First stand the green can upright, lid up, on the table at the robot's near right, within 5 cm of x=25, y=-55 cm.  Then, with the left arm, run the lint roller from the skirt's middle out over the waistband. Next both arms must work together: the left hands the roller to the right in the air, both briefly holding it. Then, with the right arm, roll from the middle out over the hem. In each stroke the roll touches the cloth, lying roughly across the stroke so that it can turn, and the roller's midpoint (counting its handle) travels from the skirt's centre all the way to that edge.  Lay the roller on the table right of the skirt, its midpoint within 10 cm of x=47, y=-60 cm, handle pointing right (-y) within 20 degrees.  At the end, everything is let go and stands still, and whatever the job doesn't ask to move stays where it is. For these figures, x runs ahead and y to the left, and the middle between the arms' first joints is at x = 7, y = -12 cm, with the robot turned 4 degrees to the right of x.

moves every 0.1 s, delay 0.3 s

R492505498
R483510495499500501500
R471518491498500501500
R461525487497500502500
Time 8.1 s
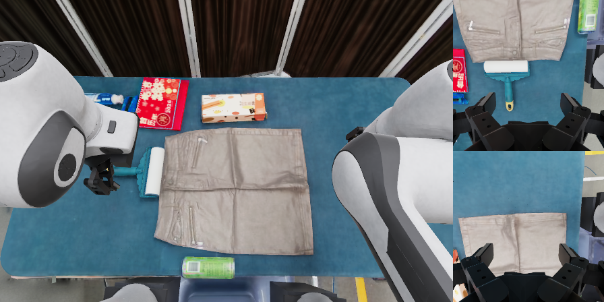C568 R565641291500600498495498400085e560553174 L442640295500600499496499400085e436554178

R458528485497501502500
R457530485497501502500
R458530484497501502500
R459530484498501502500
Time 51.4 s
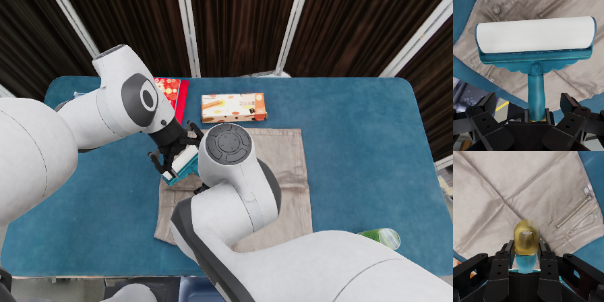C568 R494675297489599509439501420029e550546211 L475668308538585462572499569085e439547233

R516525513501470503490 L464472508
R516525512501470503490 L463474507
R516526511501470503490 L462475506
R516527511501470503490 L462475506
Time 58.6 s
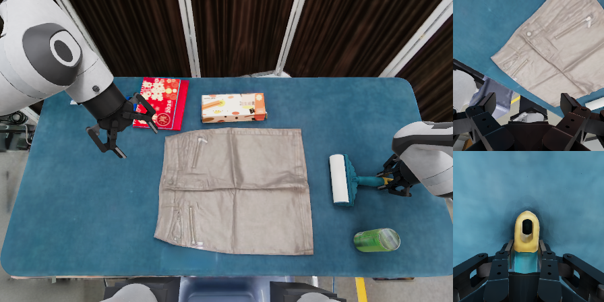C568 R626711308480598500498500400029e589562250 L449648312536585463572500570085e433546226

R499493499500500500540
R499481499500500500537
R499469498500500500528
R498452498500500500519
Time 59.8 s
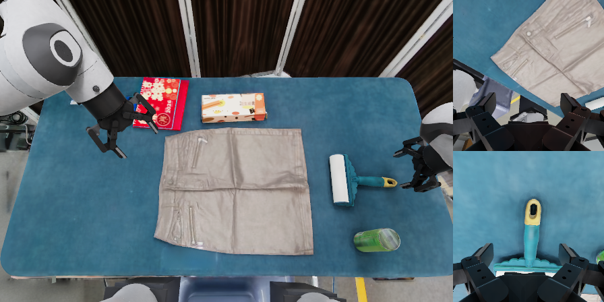C568 R628687310479598502500502400085e582553238 L449648312537585463572500570085e433546226

R495500490497501499500
R496499492
R497498495
R498496497
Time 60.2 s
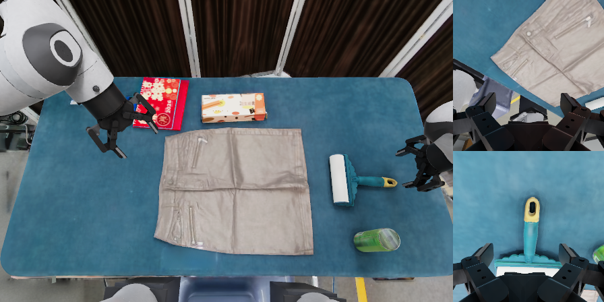C568 R627687309479598501499501400085e581552236 L449648312537585463572500570085e433546226

R499496499
R500497499
hold
hold
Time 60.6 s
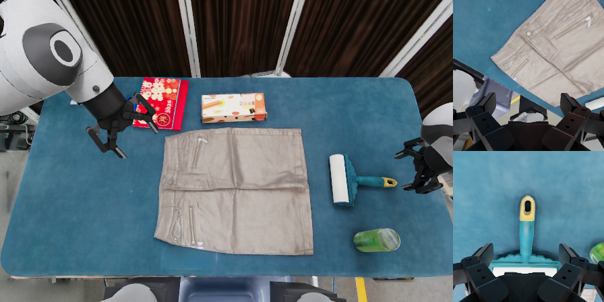C568 R626686308480598500499499400085e580552236 L449648312537585463572500570085e433546226

hold
hold
hold
hold
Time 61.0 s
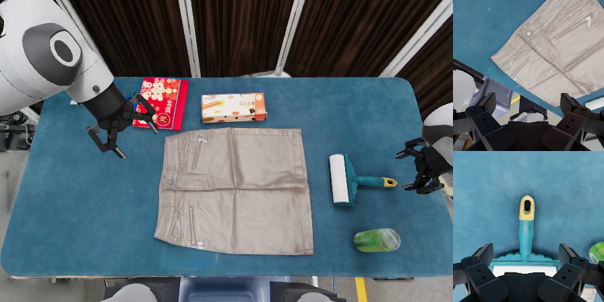C568 R626686307480598500499500400085e579551235 L449648312537585463572500570085e433546226

hold
hold
hold
hold
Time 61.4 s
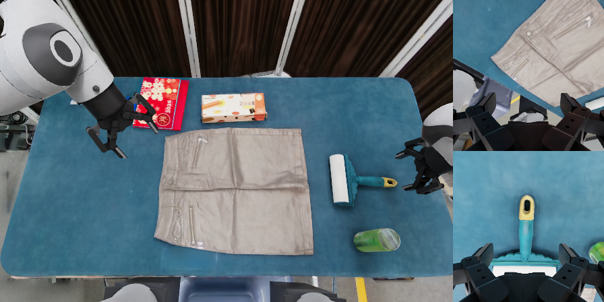C568 R626686307480598500499500400085e579551235 L449648312537585463572500570085e433546226

hold
hold
hold
hold
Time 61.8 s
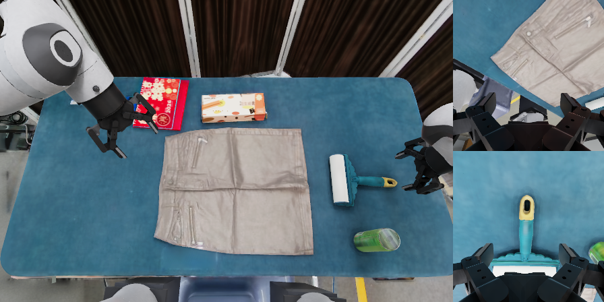C568 R626686307480598500499500400085e579551235 L449648312537585463572500570085e433546226

hold
hold
hold
hold
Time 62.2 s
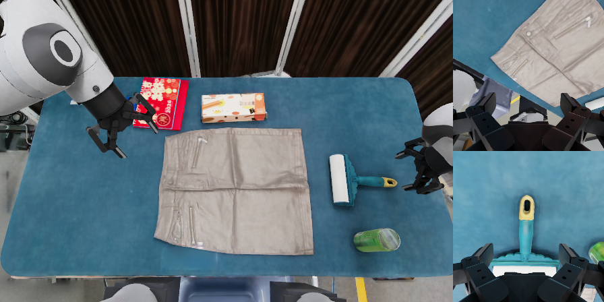C568 R626686307480598500499500400085e579551235 L449648312537585463571500570085e433546226

done
